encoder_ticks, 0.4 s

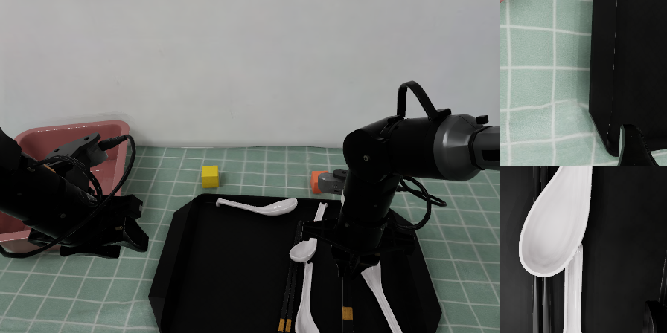R joints 29 114 -74 0 55 40, 314 -111 63, 0 0 -100, -18 -98 0, 10. L joints -4 82 -54 -27 51 9, 294 191 149, 22 -39 -89, -3 -92 40, 36. Camera 8 30 529, 75 0 -66, -1 -100 -1
2374,3343,1203,2050,2675,2501,10,2007,2983,1432,1739,2627,2146,36

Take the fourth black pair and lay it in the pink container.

2368,3325,1191,2200,2636,2379,0,1968,3022,1441,1574,2634,2213,36
